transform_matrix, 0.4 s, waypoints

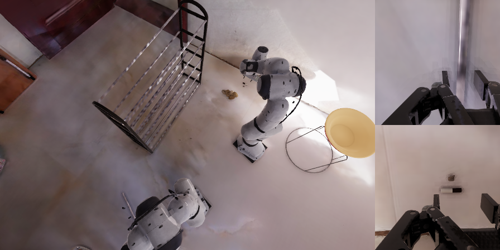R 341 -669 121, 0 -1 -100, 97 26 0, 58. L 39 685 17, -1 -1 -100, 18 98 -1, 38. Camera 46 272 1456, 24 -22 -95, -68 -73 0
right matrix: -0.259 0.966 -0.003 0.341 0.966 0.259 -0.006 -0.669 -0.005 -0.005 -1.000 0.121; gripper: 0.058
left matrix: -0.983 0.183 -0.005 0.039 0.184 0.983 -0.007 0.685 0.004 -0.008 -1.000 0.017; gripper: 0.038

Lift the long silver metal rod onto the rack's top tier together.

right gripper: 0.057
left matrix: -0.983 0.184 0.001 0.038 0.184 0.983 0.000 0.686 -0.001 0.000 -1.000 0.013; gripper: 0.000
